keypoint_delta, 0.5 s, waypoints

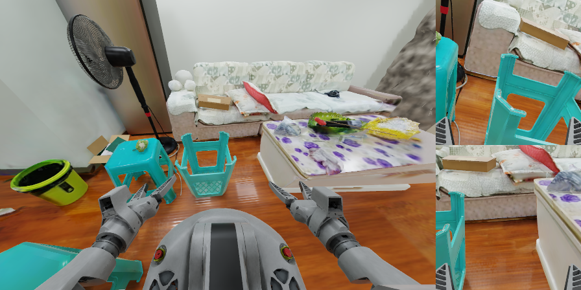R 286 447 302, -1 38 93, 100 2 1, 119. L -239 431 301, 2 36 93, 95 -31 10, 119. Base. Camera 982, 0 62 79, 100 0 0

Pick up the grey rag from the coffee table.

R500500500505500500496500500 L500500500 B525498500
